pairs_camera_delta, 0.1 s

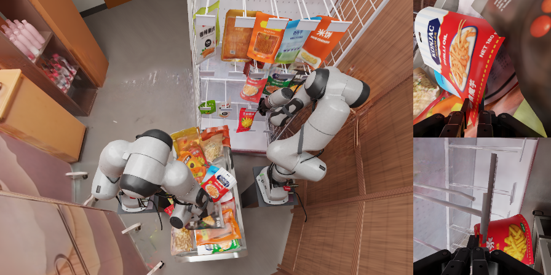R 372 -202 1375, -19 12 98, 4 99 -11, 2. L -37 335 1192, 29 -14 95, -40 88 25, 15. Camera 1275, 1 -42 -91

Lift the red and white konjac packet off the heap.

R: position x=+0 y=-9 z=+10 rotation rx=+0.6 ry=-0.5 rz=+1.5 grip=-1 | L: position x=+0 y=+0 z=+0 grip=-15
